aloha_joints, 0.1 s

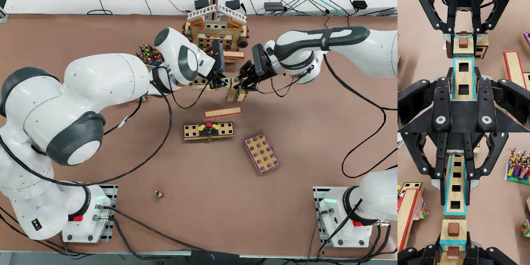R joints -13 29 48 -123 55 153 -116, 483 -90 147, -6 74 -67, 100 8 0, 32. L joints -55 27 11 -108 -65 150 92, 478 -32 175, 4 -61 -79, -100 -8 1, 32. Camera -49 58 1044, 33 1 -95, 1 -100 -1
[-0.954, 0.463, 0.186, -1.881, -1.140, 2.609, 1.602, 0.36, -0.231, 0.500, 0.839, -2.141, 0.958, 2.671, -2.020, 0.36]

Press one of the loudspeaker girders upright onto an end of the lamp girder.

[-0.949, 0.468, 0.181, -1.877, -1.154, 2.609, 1.615, 0.00, -0.230, 0.500, 0.837, -2.145, 0.958, 2.674, -2.017, 0.00]
